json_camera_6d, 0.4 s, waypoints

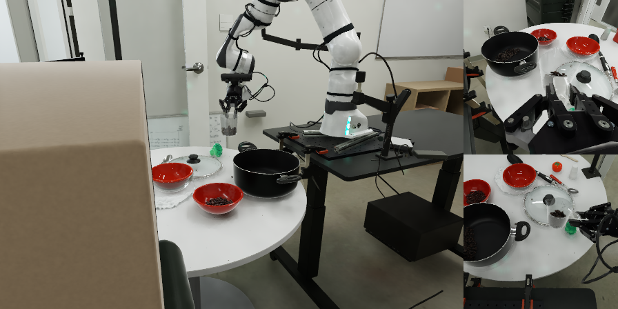R -2 -175 1446, -11 80 -60, -99 -4 12, 26. Camera 552, 0 -93 -36
{"arm": {"position": [-0.002, -0.175, 1.446], "rotation": [-0.073, -0.605, -0.793, -0.991, -0.044, 0.125], "gripper": 0.026}}

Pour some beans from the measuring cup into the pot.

{"arm": {"position": [0.004, -0.180, 1.384], "rotation": [0.031, -0.576, -0.817, -0.999, 0.019, -0.051], "gripper": 0.000}}
